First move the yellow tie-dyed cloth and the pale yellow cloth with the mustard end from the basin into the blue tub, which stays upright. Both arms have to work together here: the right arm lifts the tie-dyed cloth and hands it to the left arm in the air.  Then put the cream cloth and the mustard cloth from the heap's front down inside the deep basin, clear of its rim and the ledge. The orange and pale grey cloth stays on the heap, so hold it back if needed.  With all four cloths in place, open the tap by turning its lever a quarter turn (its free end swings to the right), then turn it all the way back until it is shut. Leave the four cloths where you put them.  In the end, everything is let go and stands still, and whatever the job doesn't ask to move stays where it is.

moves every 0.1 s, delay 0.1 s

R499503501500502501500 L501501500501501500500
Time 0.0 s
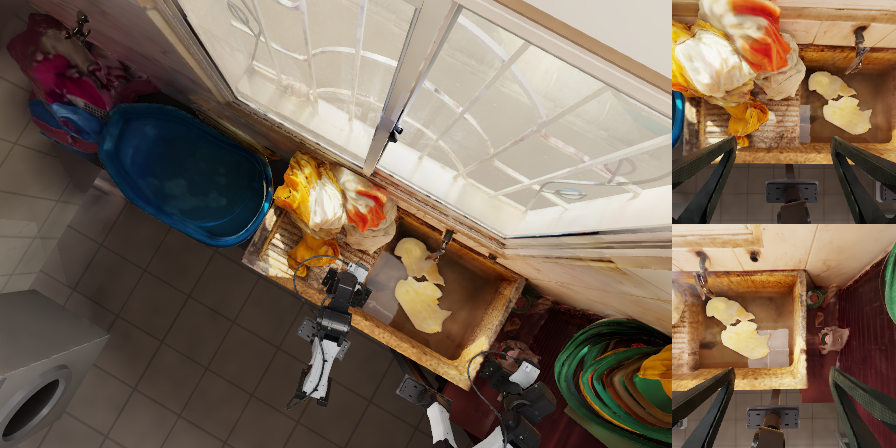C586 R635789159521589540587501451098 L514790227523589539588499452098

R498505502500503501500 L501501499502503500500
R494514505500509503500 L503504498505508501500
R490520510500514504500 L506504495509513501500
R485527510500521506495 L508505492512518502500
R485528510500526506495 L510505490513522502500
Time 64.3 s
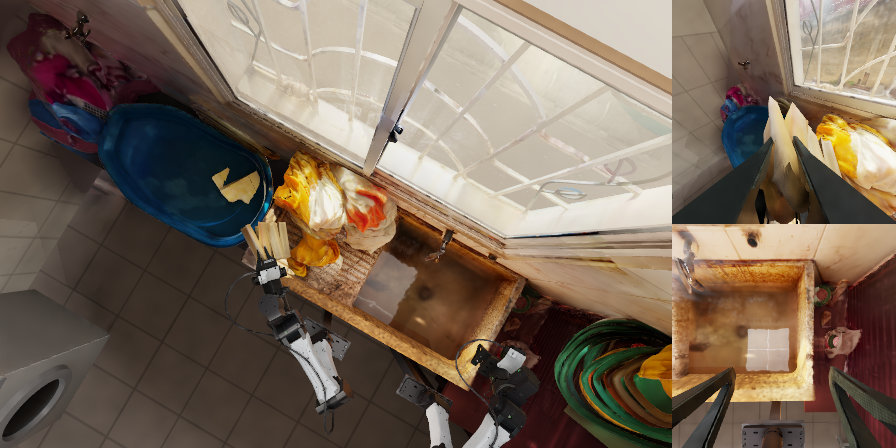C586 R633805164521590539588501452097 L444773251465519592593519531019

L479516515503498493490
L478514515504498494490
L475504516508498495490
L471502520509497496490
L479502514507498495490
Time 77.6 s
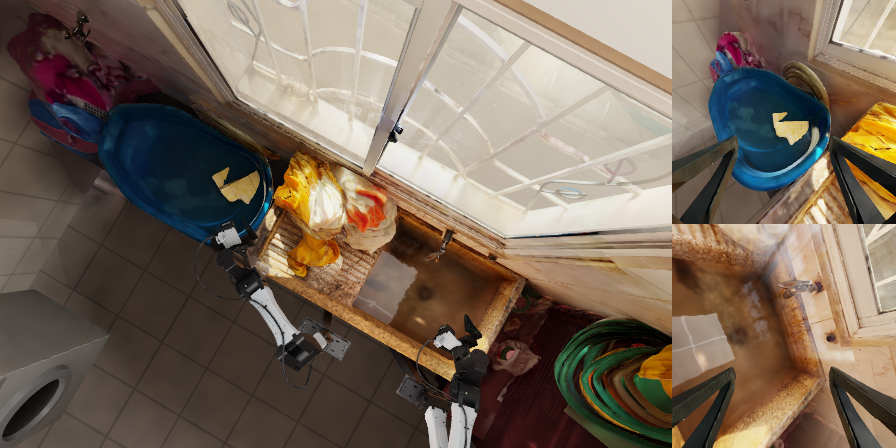C586 R608824187504567575561439551097 L414805270464547580592505539095

R481519510500487497500 L524515485491507499500
R481519512502487497493 L524516487492507499500
R479519517504487497493 L530522488491507498500
R476523520504485497500 L537525486490508498500
R480522512501488498500 L526522490491506499500
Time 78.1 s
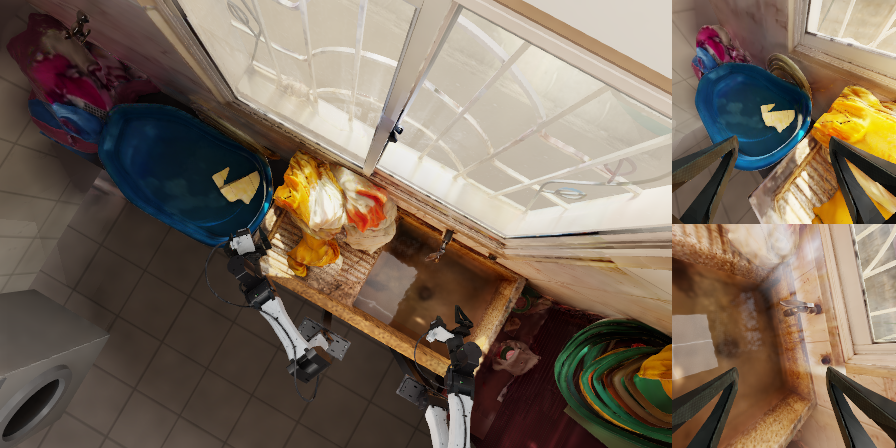C586 R603828195497560580549431553091 L428802264473552581596505528095

R480521512501488498495 L526521490491506499500
R478519516504487497495 L529524490490507498500
R475523520504485496500 L537524489490508498500
R479523511501488497500 L526522492492506499500
R479523511501488497495 L526522491492506499500
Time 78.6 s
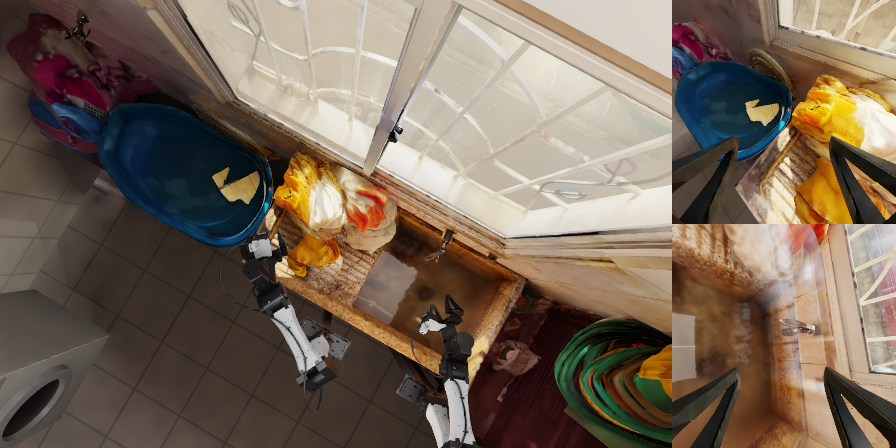C586 R597833204489553584538424553087 L444801261483554582598505517095

R478520515504487497495 L529524490490506498500
R475523519504485496500 L536525489489508498500
R479522512501487497500 L525522492491505499500
R478519513503487497495 L524522492491505499500
R478513519506486496495 L528524491490505498500
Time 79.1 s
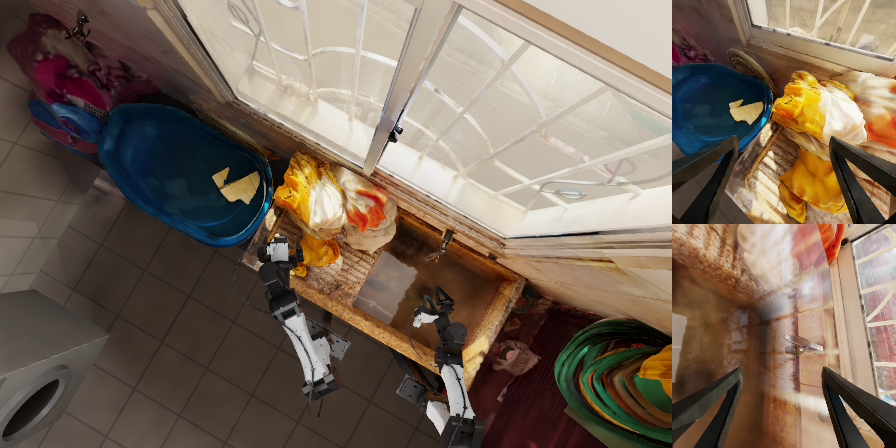C586 R592839211481548586527418551081 L458799258492557582600504506095

R475517522506485496500 L534524489489506499500
R479512518505488497500 L522522492491504499500
R479507520506487497495 L521522492490503500500
R478506524508486496495 L524525492489503499500
R476510528509485495500 L532523491489504499500
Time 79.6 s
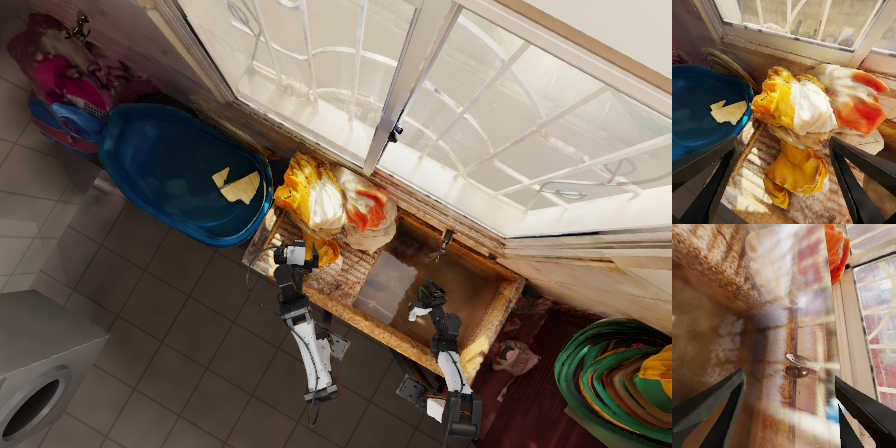C586 R587844219472542586517413547074 L474798255504560580600502494095

R479510519506487496500 L520522493491501500500
R478511519506487496495 L520523495490501501500
R477509522508486496495 L523526496489501501500
R474512526509485495500 L530526497489503501500
R478511518506488496500 L518522498491500502500
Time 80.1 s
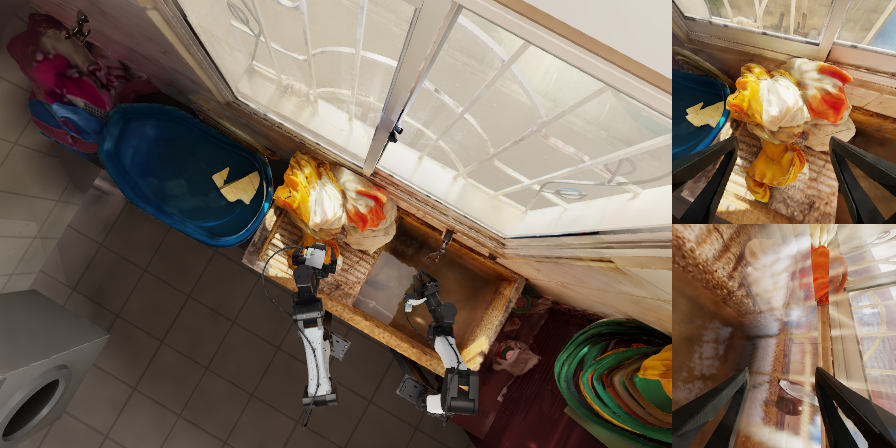C586 R581849229462535586505408539069 L490798252514563577598500482095

R478511518506487496495 L517522502491500503500
R478510521508486496495 L522523505491500503500
R475513525509485495500 L529524508491501504500
R478512516506487496500 L518523509491499504500
R478511514506488497500 L517521512492498504496
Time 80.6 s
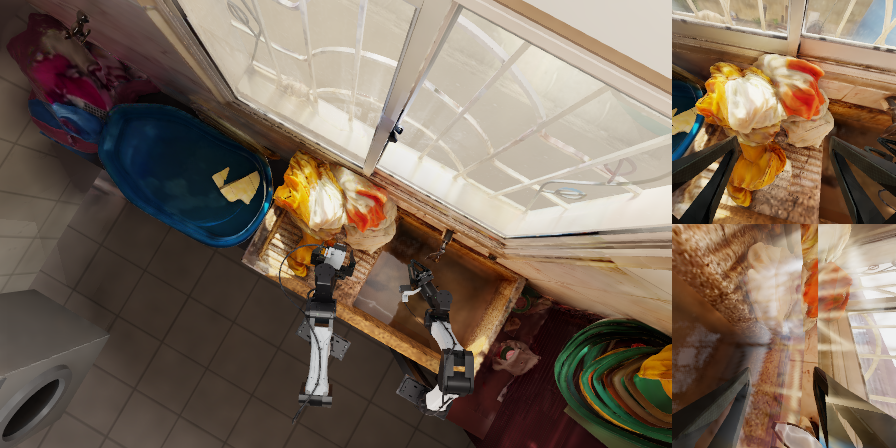C586 R576853237452529583496405531065 L505800251522566572596498472095

R479509516507488497500 L521517515493499505500
R478512518507488496500 L528516516493501505500
R481511512505489497500 L519517514494499505500
R484508507504491498495 L514517513494498505500
R487505504503493499495 L512516513495498505500
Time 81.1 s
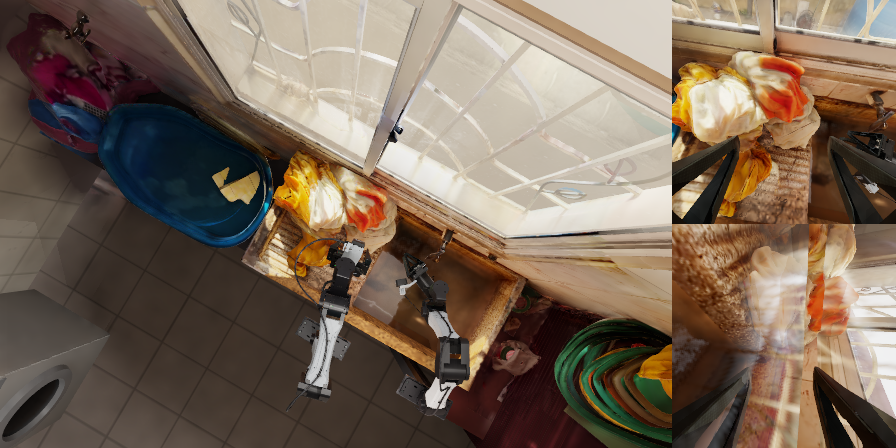C586 R571856244445525579489403523063 L518802253527568568594497466092

R488505503502494499500 L512516514495498505500
R489506502502495499500 L509517513495498506500
R489506502501496499500 L506516513496497506500
R490506501501496500500 L503515513496497506500
R490506502501496500500 L501515512496497505500
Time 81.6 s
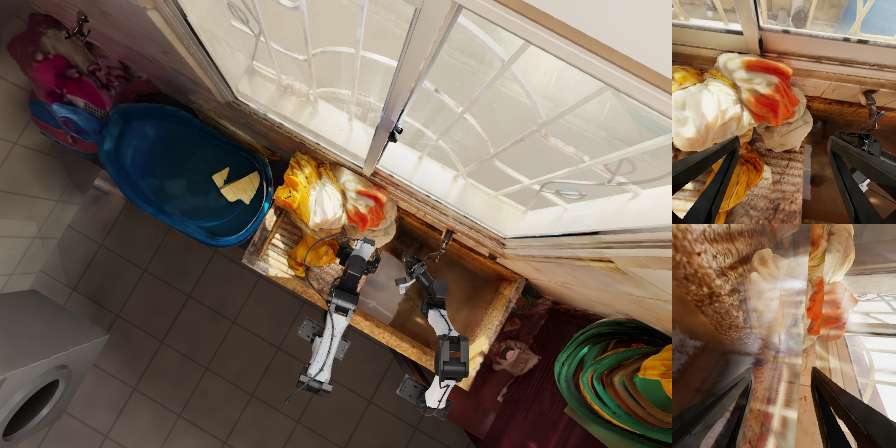C586 R570856245442524578487403520060 L526803254529570566593497463092

R490506501500496500500 L498515512496497505500
R491506501500497500500 L499516511496497505500
R491505500500497500500 L500516512496497506500
R491505500500497500500 L502516512496498506500
R491505500500497500500 L499516512496497506500
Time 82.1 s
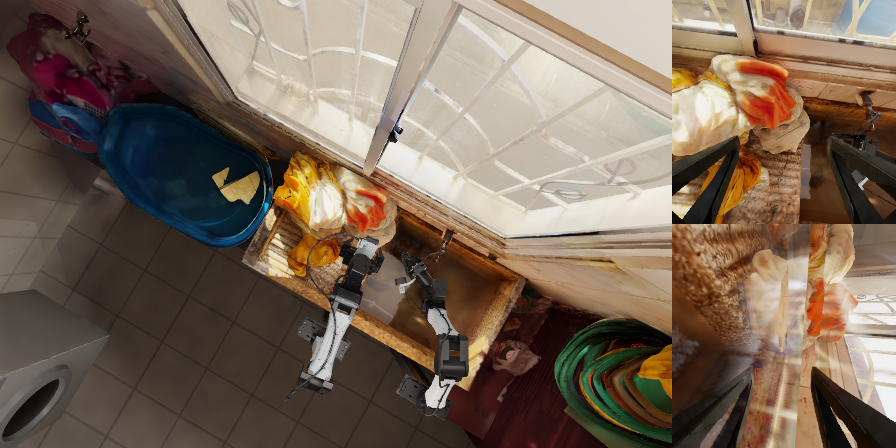C586 R570857245442524578487403520060 L528803255530570565592496462092

R491505500500497500500 L496517510496497506500
R493505500 L494516510496496506500
R496503500 L494516510496496506500
L494516510496496506500
L494517510496497506500
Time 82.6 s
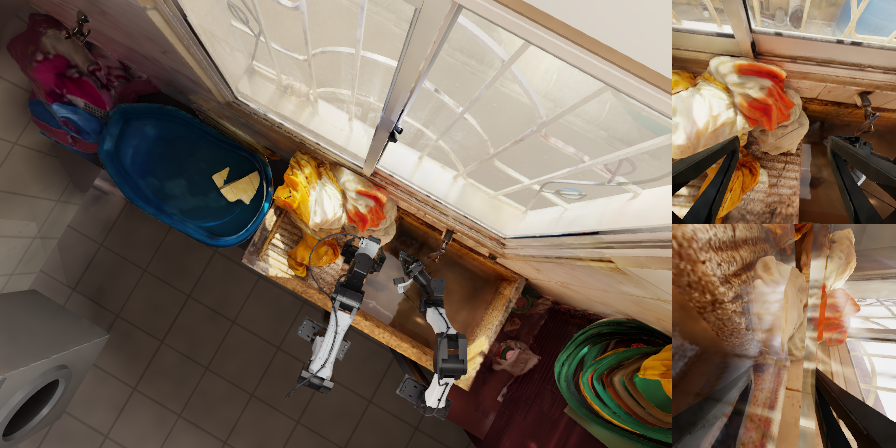C586 R568858245440524576487403520060 L529803255529570565592497462092

L494515507497497505500
L496508505498498503500
L496503502
L498501502
hold
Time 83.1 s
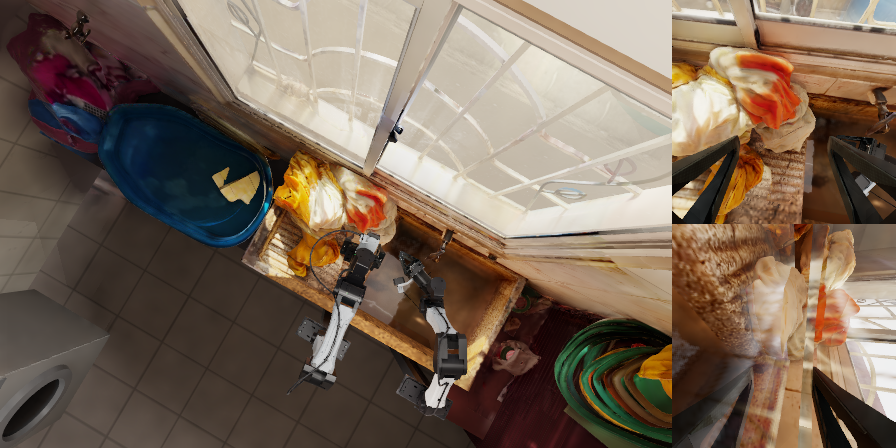C586 R568858245440524576486403520060 L528807257524573563593500464092

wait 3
R499500501 L501502500501499500500
R498501503 L501505500501498500500
R493504508 L500513502503491500500
R490506512 L500523502504486499500
R486509515 L499537498503480499500
R485511518 L496541497503475499500
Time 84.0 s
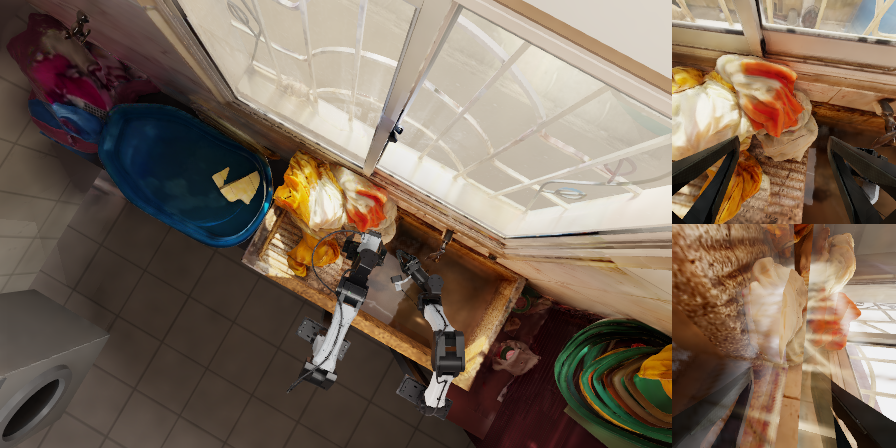C586 R564858248438522575486402517060 L530809260520569570596501471092

R487512519498502500500 L494541498504472499500
R488512519497503500500 L492542500505470500500
R491510518497504501500 L489545502504471500500
R492509518497504501500 L488544503504472500500
R494508516497504501500 L486537507503479500500
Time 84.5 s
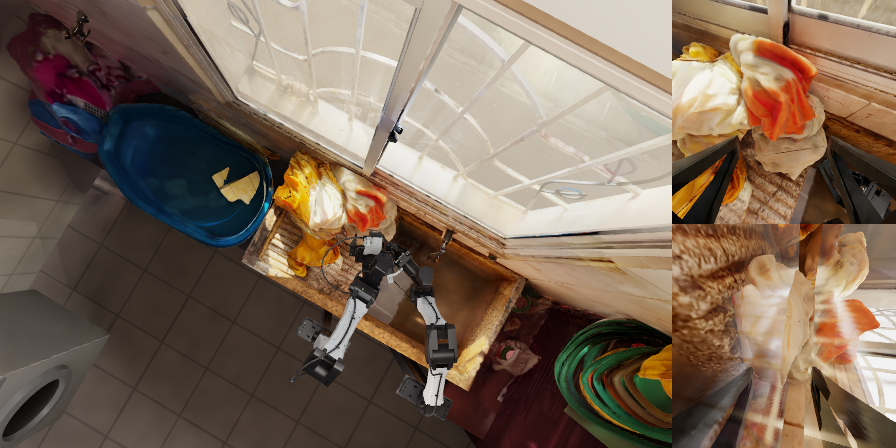C586 R557862255437522574485402516060 L532821262500562578600500500092

R496507513497504501500 L486531508502485501500
R499506510497504501500 L487525507501490501500
R501505507497503501500 L488523506499493502500
R502505505497503501500 L489521504498496502500
R502503505497503501500 L489518505499497501500
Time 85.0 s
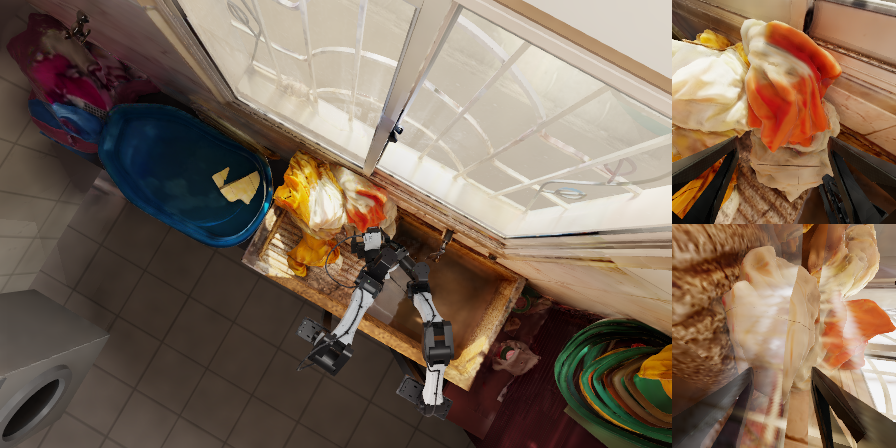C586 R554863259437522575485403516060 L531829267489560579599500514092

R502503506497503501500 L490514505499497501500
R501503506497503501500 L491515504498498501500
R501503506498504501500 L492514503
R501503506498504501500 L493510504
R501503506498504501500 L494508504
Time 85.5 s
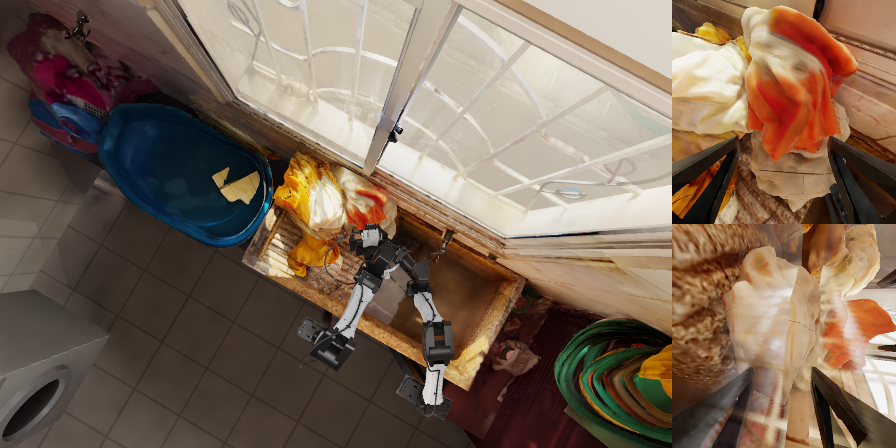C586 R554863259437523574485403517060 L529833269487560579599500516092

R502503506498504501460 L495508503
R501503506498504501460 L496506502
R500497506499503501460 L497505501
R497499507498506501476 L497505500
R496500508498507500487 L497505500
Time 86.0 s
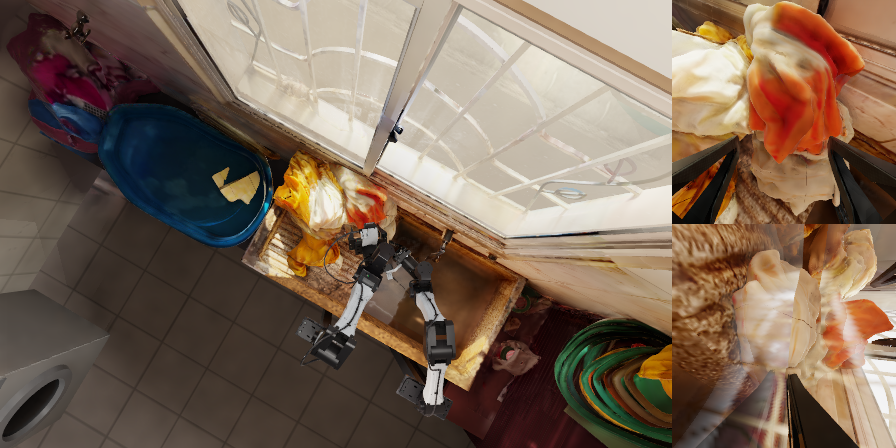C586 R556864258435522572485402516013 L529833270486560579599501517092

R496500508498507500488 L497505500
R496500508498507500488 L497505499
R496500508498507500490 L498506498
R496500508498507500490 L499506498
R496500508498507500490 L499506498
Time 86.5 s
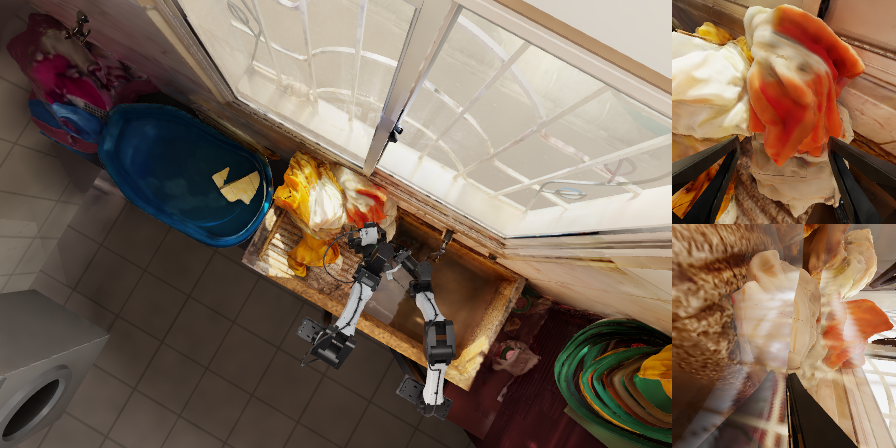C586 R556864258435522572485402517013 L529833271487560579599500517092

R496500508498507500490 L498505497
R496500508498507500490 L498504498
R496500508498507500490 L499502499
R496500508498507500490
R496500508498507500490
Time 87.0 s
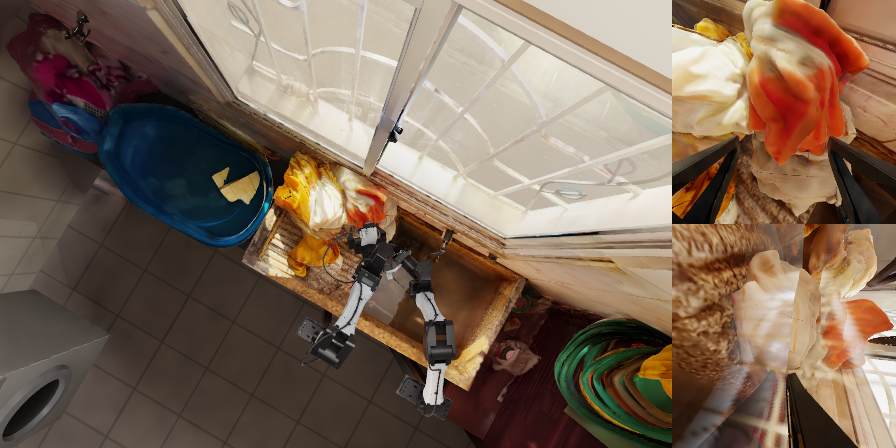C586 R556864258435522573485402516013 L528835271487560579599500516092

R496500508498507500490
R496500508498507500490
R496500508498507500490
R496500508498507500490
R496500508498507500490
R497500507498507500490
R497499506498507500490
R498499505498507500490
R500499504498507500490
R500499502498507500490
R501499501498507500490
R502499500498507500490
R502498499497506500490
R502498499497506500490
R502498499497506500490
R502499499497506500490
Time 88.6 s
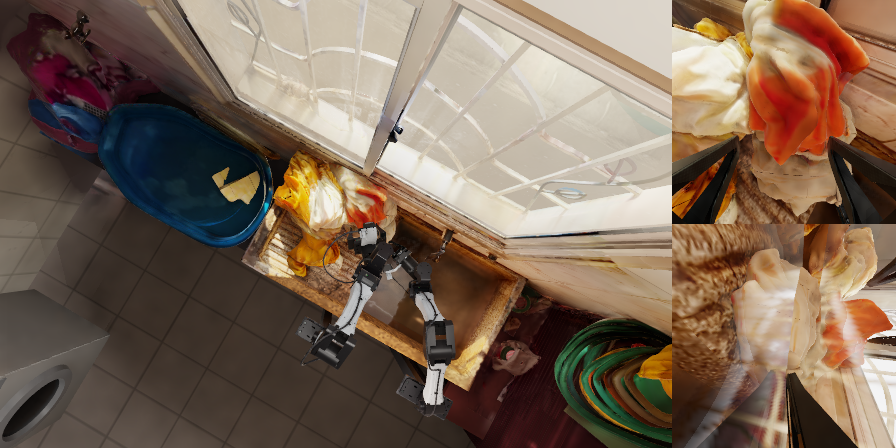C586 R556864258436522573485402516013 L528835270487560579599500516092

R502498499497505500490
R502498499497505500490
R502498500497504501490
R502499500497503501490
R501499500497501502490
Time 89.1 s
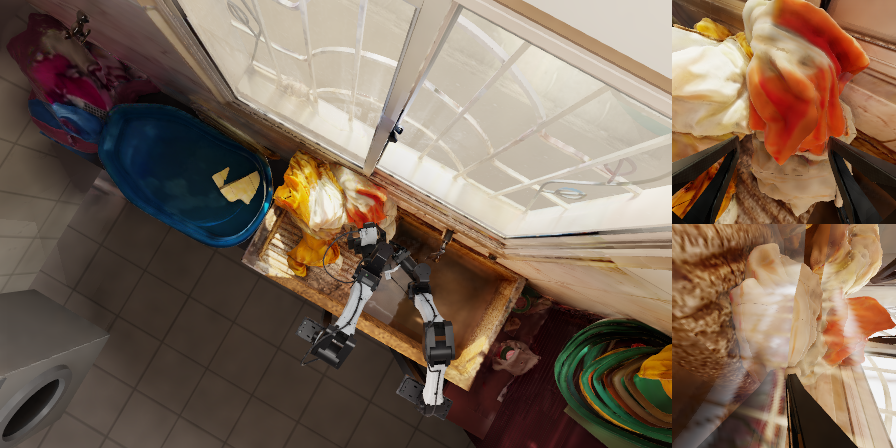C586 R556864258439523576484403517013 L528835270487561579599500516092

hold
hold
hold
hold
hold
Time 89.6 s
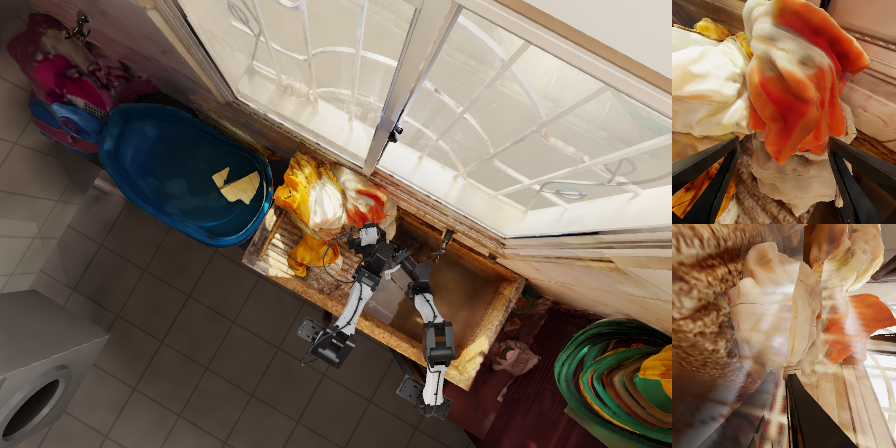C586 R556864258439524576486403519013 L528835270487561579599500516092

hold
hold
hold
hold
hold
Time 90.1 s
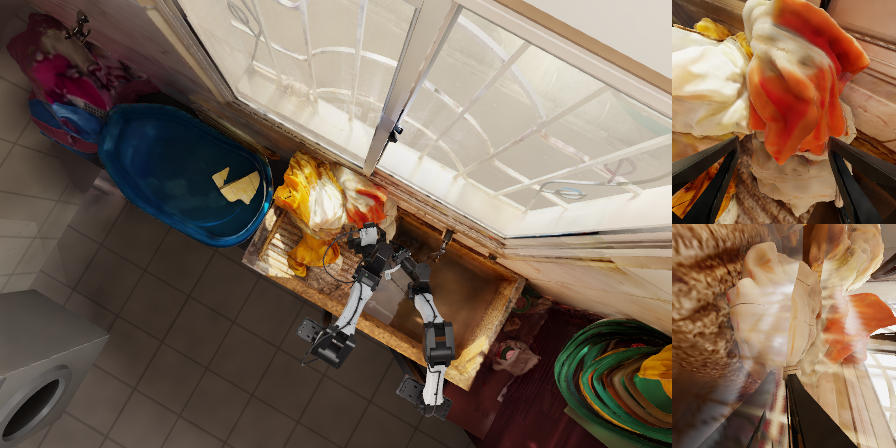C586 R556864258439524576486403519013 L528835270487561579599500516092

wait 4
R502500498
R502499497
R503499495
R504499493
R504499491
R504500490
R504501489
R504502489
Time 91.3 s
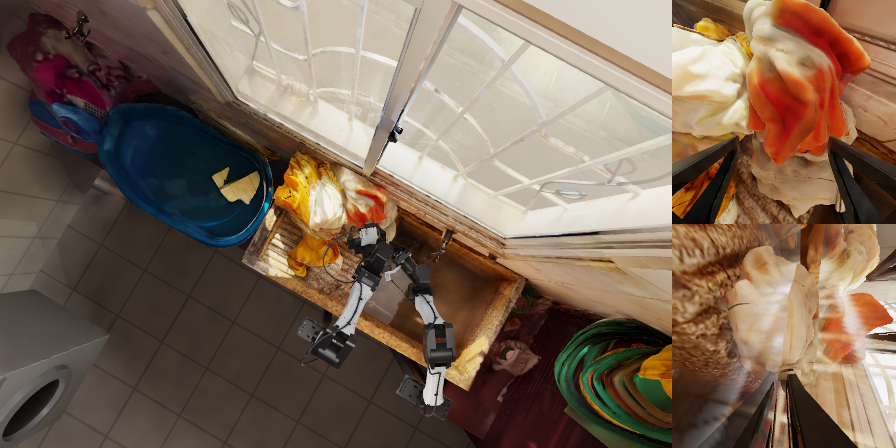C586 R556863257439524576487403520013 L528835270487561579599500516092

R505501490
R506500490
R505501492
R505500494502499498490
R505500495502499498490
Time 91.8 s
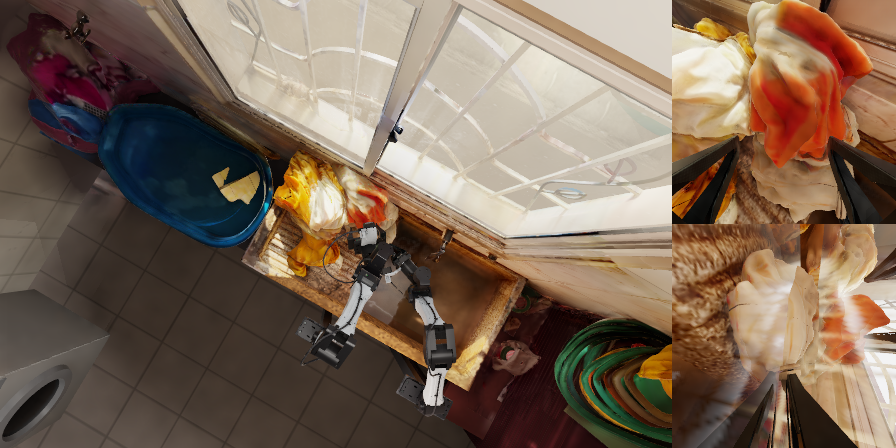C586 R556863255440524576487403521012 L528835270487561579599500516092

R505500495502499498490
R505500495502499498490
R505500495502499498490
R505500495502499498490
R505500495502499498490
R505500495502499498490
R505500495502499498490
R505500495503499498490
R505500495503499498490
R505500495502499498490
R505501496502499498490
R505500496502498498490
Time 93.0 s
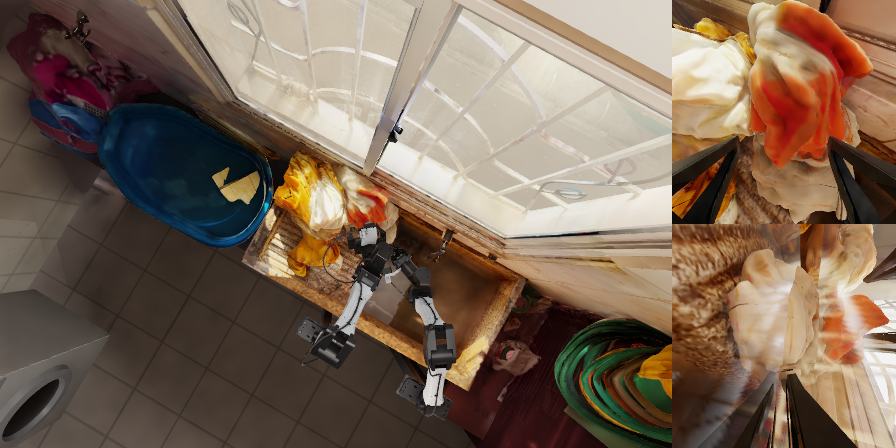C586 R556863254440524576487403521012 L528835270487561579599500516092

R505500495502499498507
R505500494502499498500
R506499492502499498500
R507499491502498498500
R507499491502498498500
R508498491503498498500
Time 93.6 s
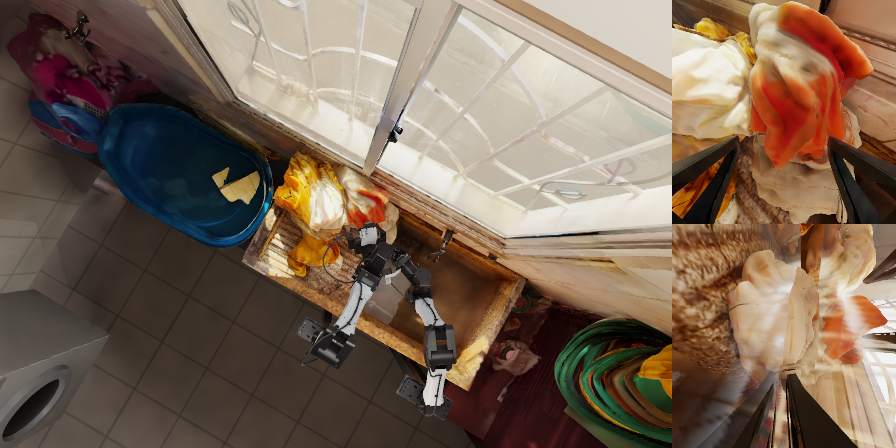C586 R556863253440525576487403522013 L528835270487561578599500516092

R508498491503498498500
R509498491503498498500
R509497491503498498500
R509497491503498498500
R509497493503498498500
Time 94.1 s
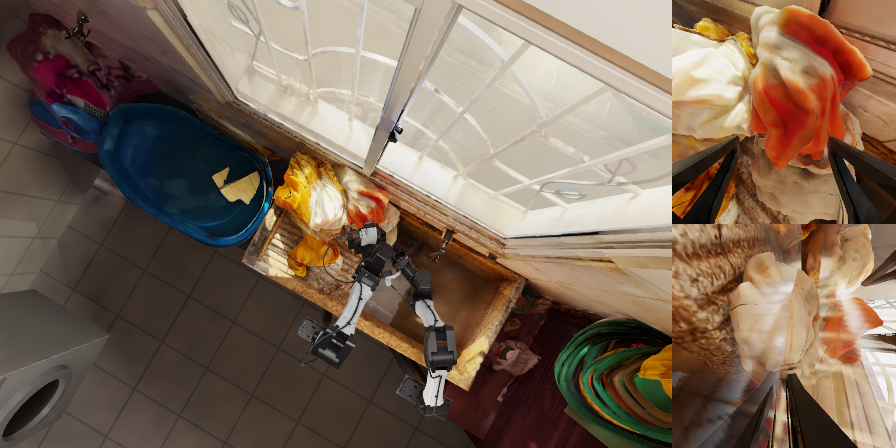C586 R556863252440525576487403522013 L528835270487561578599500516092

R509497495503498498500
R509496495504498498500
R509496495504498498500
R509497496503498498500
R509497496503498498500
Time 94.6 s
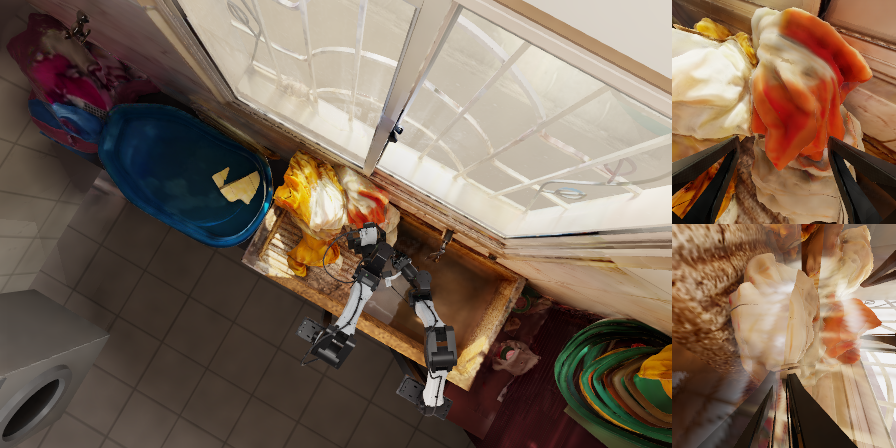C586 R557863251440525576487403522013 L528835270487561578599500516092

R509496496503498498500
R509496496503498498500
R508497497503498499500
R508497498503499498500
R507497498503499498500
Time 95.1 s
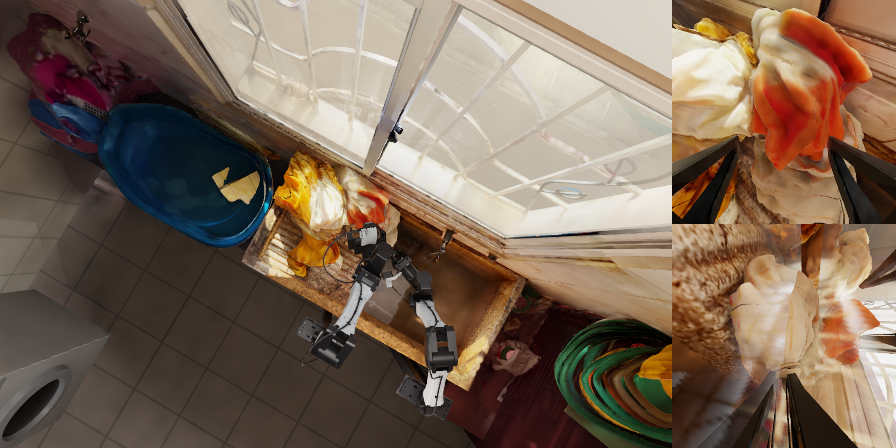C586 R557863250439525575487403522012 L528835270487561579599500516092

R508497498503499498500
R508497498503499498500
R508497498503499498500
R508497498503499498500
R508496498503499499500
R507497498503499499500
R508497498503499499500
R508497496503500499490
R508496494503500499490
R510496487502501498490
R511493481502502498490
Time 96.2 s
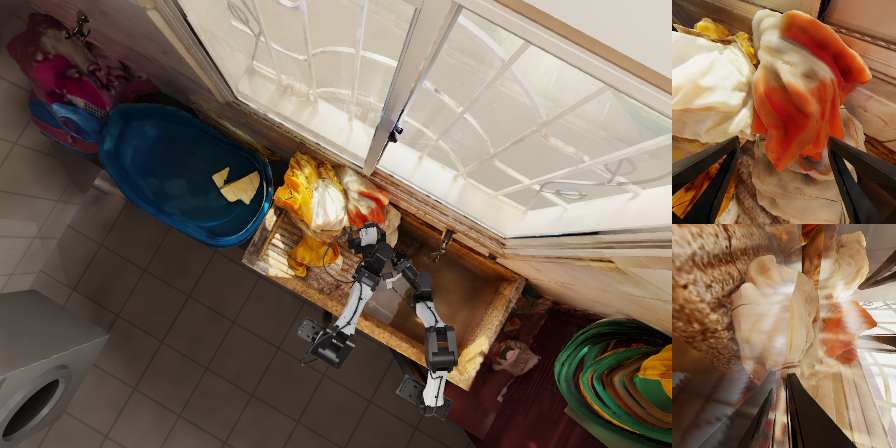C586 R557863249439525576487403521012 L528835270487561579599500516092

R512492475503503499490
R512490473503503499490
R512491469502504498490
R511490467502504498490
R510489466502505498490
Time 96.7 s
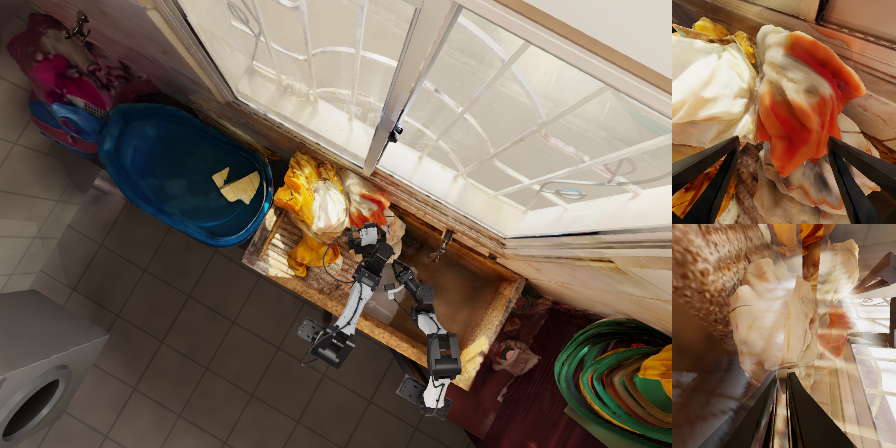C586 R560863237443527578488404524012 L529835270487561578599500516092

R509486466502506497490 L498498500
R508486464502506497490 L497498500
R507488462502506496490 L499499500
R506490461500505496490
R506491461499505495490
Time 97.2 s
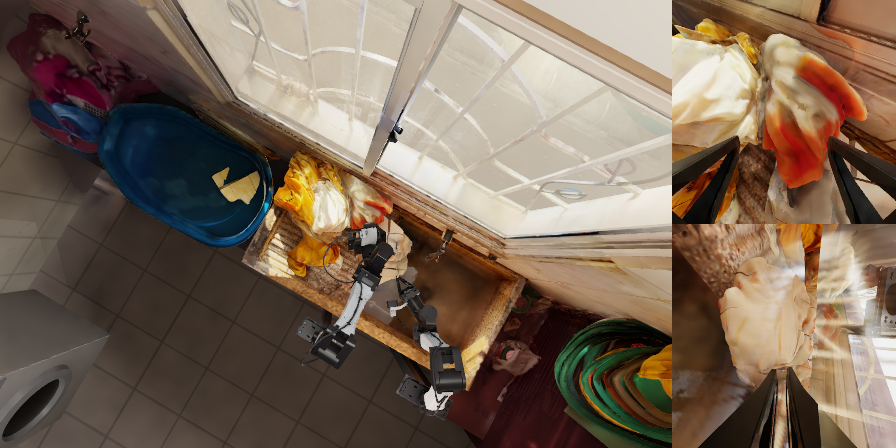C586 R565860220452531582488405528012 L528835270486560578599501516092

R508488462499504495490
R510489462497503494490
R510487463497501494490
R511485464497500493490
R515483468498501492490
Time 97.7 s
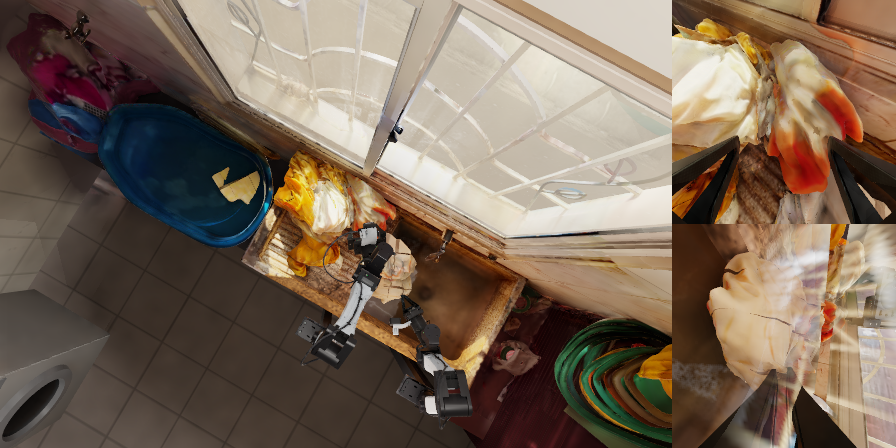C586 R570859202459543581487410541012 L528835270486560578599501517092

R519479473499501491490
R523471484502501491490
R526464492504500491490
R528460497506500491490
R528460498505500491490
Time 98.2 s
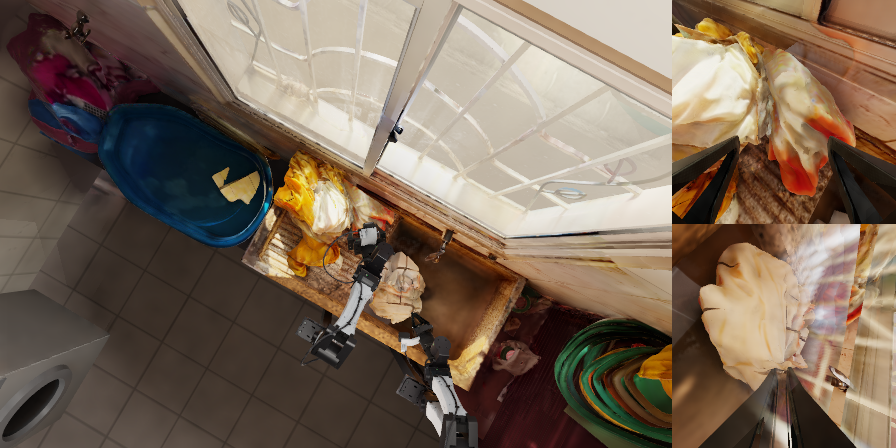C586 R580859185469562572487422561011 L528835270486560578599501517092

R531458505506501491490
R530448516511500492490
R536451524510502491490
R541452529510504491490 L500500500
R546454532510506490490 L502506497
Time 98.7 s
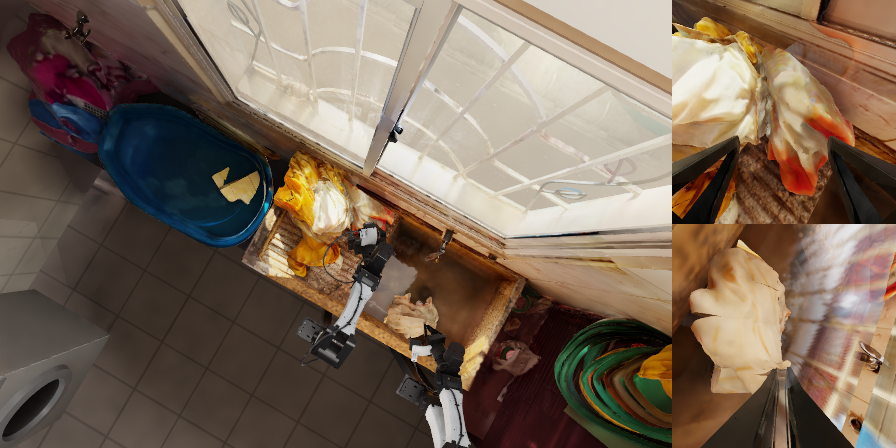C586 R593859175480576561493436577010 L528835270487561578599501516092

R551456533509508490490 L504513494
R554459534507510489490 L507522489
R556464534505511489490 L510529486
R553472537504511489490 L512535483
R552479540504512490490 L512539481498500503500
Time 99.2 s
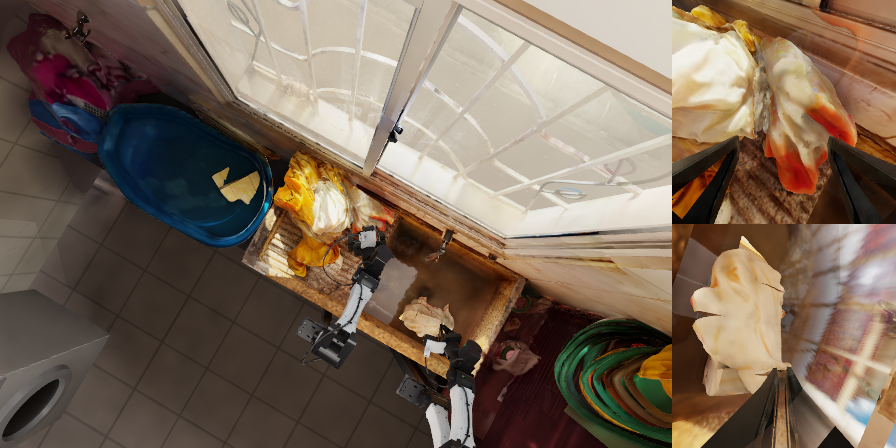C586 R608857176492583556504444583010 L529840268488560579599498517092

R551486544504514491490 L509540481498499503500
R552489546504516491490 L508538480499499503500
R550492544504516491491 L508532478498499504500
R549493541504516491491 L508527476497500505500
R540496530507513491490 L507509473496502507500
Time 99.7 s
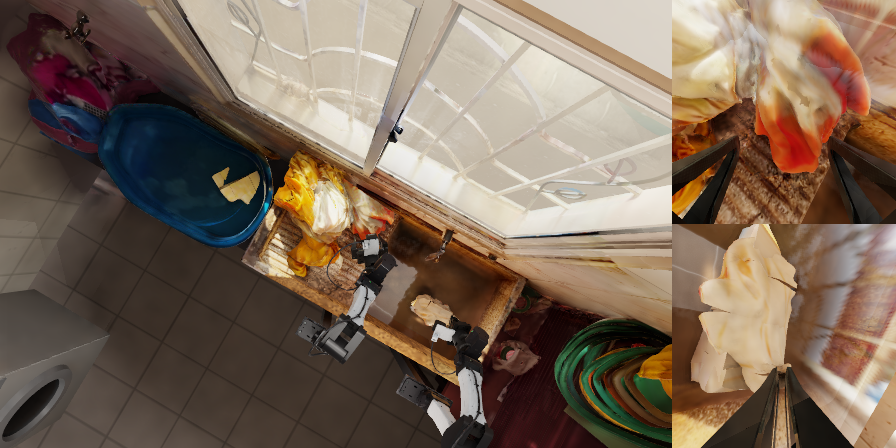C586 R620864182503588547518453586010 L533854260488561578599499515092

R533499522509511491491 L506496469494504509500
R523503511511508491491 L500480469491507511500
R515511499509507491491 L498464476492508509500
R510517491507506492491 L491460486492511509500
R506521489506505494491 L491461494490514509500
